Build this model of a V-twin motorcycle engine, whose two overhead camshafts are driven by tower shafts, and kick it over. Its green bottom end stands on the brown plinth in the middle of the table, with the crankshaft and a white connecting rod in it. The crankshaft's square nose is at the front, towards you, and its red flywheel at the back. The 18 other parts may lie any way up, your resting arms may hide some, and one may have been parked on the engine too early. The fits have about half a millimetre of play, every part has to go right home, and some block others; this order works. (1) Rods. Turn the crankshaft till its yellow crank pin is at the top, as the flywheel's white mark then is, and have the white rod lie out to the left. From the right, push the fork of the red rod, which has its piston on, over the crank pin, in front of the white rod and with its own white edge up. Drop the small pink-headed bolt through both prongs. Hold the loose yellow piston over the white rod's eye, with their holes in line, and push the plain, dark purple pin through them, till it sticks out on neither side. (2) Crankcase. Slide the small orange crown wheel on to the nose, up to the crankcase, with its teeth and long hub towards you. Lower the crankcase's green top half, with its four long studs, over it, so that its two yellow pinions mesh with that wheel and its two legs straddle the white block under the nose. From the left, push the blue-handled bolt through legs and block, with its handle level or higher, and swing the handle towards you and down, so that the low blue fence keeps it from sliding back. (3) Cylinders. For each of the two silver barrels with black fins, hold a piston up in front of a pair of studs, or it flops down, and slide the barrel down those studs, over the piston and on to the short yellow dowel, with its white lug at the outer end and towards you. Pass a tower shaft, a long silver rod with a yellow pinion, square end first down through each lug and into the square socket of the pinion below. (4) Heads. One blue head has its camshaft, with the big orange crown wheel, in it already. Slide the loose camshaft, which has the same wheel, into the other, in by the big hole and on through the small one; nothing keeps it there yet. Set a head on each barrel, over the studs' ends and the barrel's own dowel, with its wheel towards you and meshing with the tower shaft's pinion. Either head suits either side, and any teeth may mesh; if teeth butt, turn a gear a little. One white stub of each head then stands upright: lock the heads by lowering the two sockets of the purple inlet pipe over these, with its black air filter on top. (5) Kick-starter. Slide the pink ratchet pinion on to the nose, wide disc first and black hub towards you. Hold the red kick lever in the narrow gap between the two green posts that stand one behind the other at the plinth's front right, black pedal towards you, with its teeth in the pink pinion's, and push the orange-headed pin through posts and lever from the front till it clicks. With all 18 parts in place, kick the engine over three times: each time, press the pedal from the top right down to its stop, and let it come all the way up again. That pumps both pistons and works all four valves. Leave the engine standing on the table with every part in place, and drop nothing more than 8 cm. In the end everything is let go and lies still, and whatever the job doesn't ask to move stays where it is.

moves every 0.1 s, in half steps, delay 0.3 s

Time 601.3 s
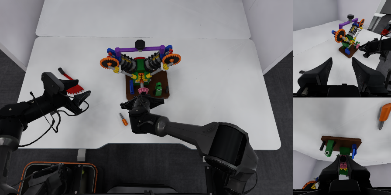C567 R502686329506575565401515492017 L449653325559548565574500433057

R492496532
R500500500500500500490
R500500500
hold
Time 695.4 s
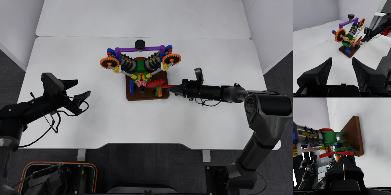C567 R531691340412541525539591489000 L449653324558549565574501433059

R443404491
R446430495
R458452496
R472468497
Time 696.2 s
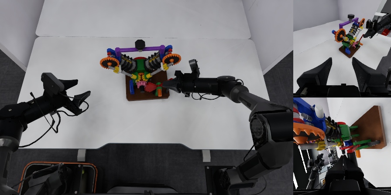C567 R521674337413543524541590487000 L449653324558549565574501433059

R482472503504500504500
R488474503504500504500
R492478504
R496480504
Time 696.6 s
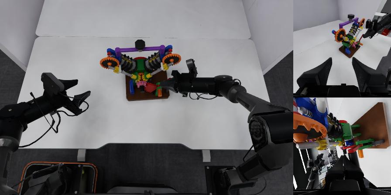C567 R518673337413543524541590487000 L449653324558549565574501433059

R498480504
R498480504
R498480504
R498482504
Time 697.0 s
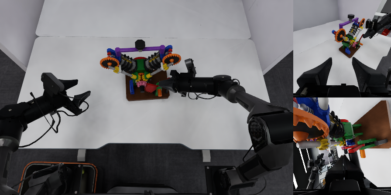C567 R517672337413543524541590487000 L449653324558549565574501433059

R498488502
R500494500
hold
hold
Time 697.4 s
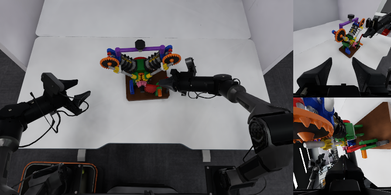C567 R517670338413542525541591488000 L449653324558549565574501433059

R526510503
R554524505
R554526503
R554550495
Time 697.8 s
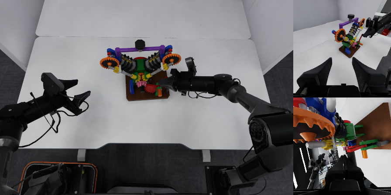C567 R517670338413542525540591488000 L449653324558549565574501433059

R552570491498494498500
R544570490496494496500
R538588490494498494500
R529600489492498492500
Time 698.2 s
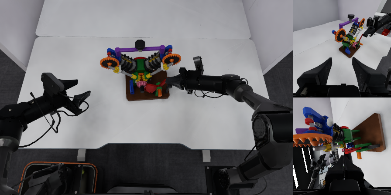C567 R526671340412538527537592492000 L449653324558549565574501433059

R521598485490498492500
R515592485490498494500
R507580486492498494500
R504566490494500496500
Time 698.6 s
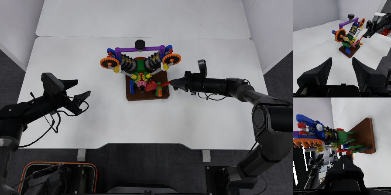C567 R531680341411538527538592492000 L449653324558549565574501433059

R502550490494500496500
R500542490494500496500
R500538490
R498540490
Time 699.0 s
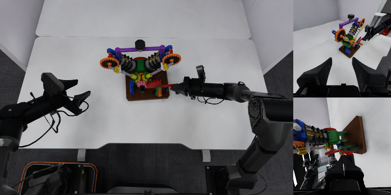C567 R531688340412540525539592491000 L449653324558549565574501433059

R497542488
R495540488
R495536488
R495534488
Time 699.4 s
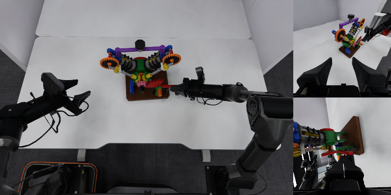C567 R531691341412540526539592490000 L449653324558549565574501433059

R497532486
R497530486494498498500
R499530486494498498500
R499530486492498498500
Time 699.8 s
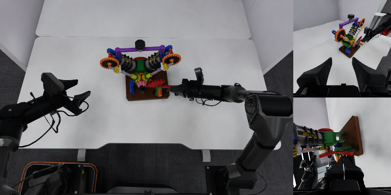C567 R531692341412540526539592492000 L449653324558549565574501433059

R499530486492500496500
R499530486492500496500
R501530486494500496500
R501530486494498496500
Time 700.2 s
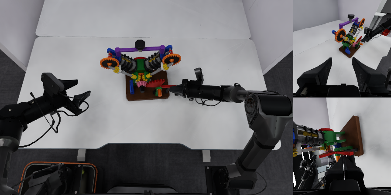C567 R530692341412539526538592492000 L449653324558549565574501433059

R499530486492498496500
R501530486492500496500
R501530486492500494500
R507494486492498494500
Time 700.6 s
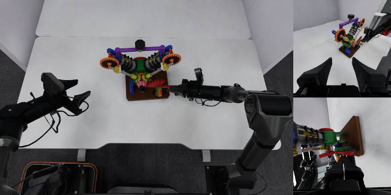C567 R530692341412538527538592492000 L449653324558549565574501433059

R513460485492498494500
R501430486492500494500
R485404487
R463406490
R445414491
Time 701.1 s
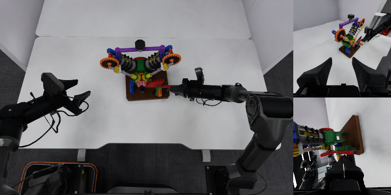C567 R531688339412541525540591489000 L449653324558549565574501433059

R447442491
R462466494
R474482497
R482486501
